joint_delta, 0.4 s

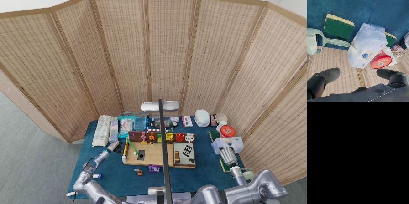R joints 11 -47 -8 -106 -85 89 -57, 310 -492 252, 41 -40 -82, 87 45 21, 62, tips -15 88 131, -23 143 135, -28 81 85, -45 82 78, -63 85 72. L joints -37 -87 -4 -38 111 52 -77, 466 266 83, -10 -85 -51, 99 -11 -1, 11, tips -6 95 113, 14 112 143, 16 84 79, 34 90 74, 51 88 66. Camera -105 22 1252, 69 -2 -73, -5 -100 -2

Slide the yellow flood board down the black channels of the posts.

R500500500500500500500506t500500500i500499500m500500500 L500465511556508515479489t500500500i500500500
